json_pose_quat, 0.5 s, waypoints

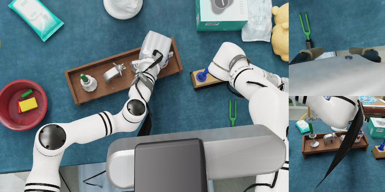R 284 -446 152, -20 5 -98, -17 -99 -1, 46, tips -6 65 132, -6 134 139, -13 89 82, -31 89 77, -50 95 73. L 486 -104 111, -4 -10 -99, 91 -42 1, 51, tips -6 58 131, -5 130 138, 6 83 82, 24 84 76, 43 90 74. Camera 210 -16 1111, 15 -2 -99, -12 -99 0
{"right": {"position": [0.284, -0.446, 0.152], "rotation": [0.016, -0.991, 0.085, 0.102], "gripper": 0.046, "thumb": [-0.006, 0.065, 0.132], "index": [-0.006, 0.134, 0.139], "middle": [-0.013, 0.089, 0.082], "ring": [-0.031, 0.089, 0.077], "little": [-0.050, 0.095, 0.073]}, "left": {"position": [0.486, -0.104, 0.111], "rotation": [0.030, 0.842, 0.537, -0.042], "gripper": 0.051, "thumb": [-0.006, 0.058, 0.131], "index": [-0.005, 0.130, 0.138], "middle": [0.006, 0.083, 0.082], "ring": [0.024, 0.084, 0.076], "little": [0.043, 0.090, 0.074]}}

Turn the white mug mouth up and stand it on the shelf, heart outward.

{"right": {"rotation": [0.015, -0.991, 0.084, 0.103], "gripper": 0.044}, "left": {"position": [0.487, -0.105, 0.110], "rotation": [0.031, 0.841, 0.538, -0.043], "gripper": 0.000, "thumb": [-0.006, 0.057, 0.131]}}
